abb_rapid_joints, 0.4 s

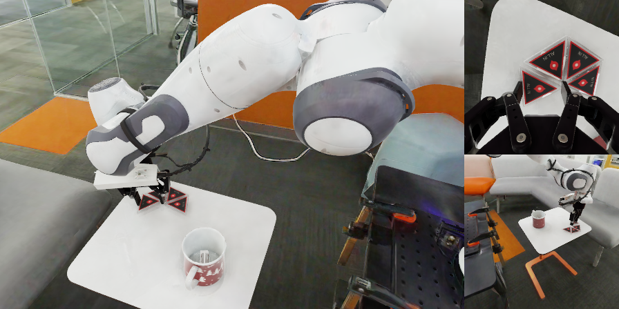R joints 10 86 -22 -48 22 124 57, 714 -34 19, -13 -6 -99, -90 -41 14, 61. Camera 312 412 632, 29 -73 -61, -91 -40 5
MoveAbsJ [10.0,86.4,-22.4,-48.3,22.2,123.8,56.6], vmax, fine, tool0;
g_MoveTo 60.8;

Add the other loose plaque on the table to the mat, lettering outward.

MoveAbsJ [10.1,85.8,-22.2,-49.6,22.2,124.5,56.0], vmax, fine, tool0;
g_MoveTo 21.0;
